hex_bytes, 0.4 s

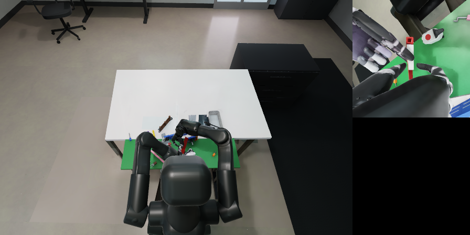R 35 1083 487, 36 81 -46, -69 56 46, 19, tips 2 93 166, 2 132 184, -10 96 122, -27 101 119, -48 106 117. L 45 1098 473, -38 40 84, 67 74 -5, 49, tips -5 93 166, -4 158 173, 7 110 114, 24 113 115, 42 111 114. Camera 1249, 1 83 56, 100 -1 0

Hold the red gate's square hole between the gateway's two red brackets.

8197FD80E7E58037D8FFF8018217F28007CB7EF8008008008008008008008008008038027FD800800800FFF800800800800800800800800800800800800800800800
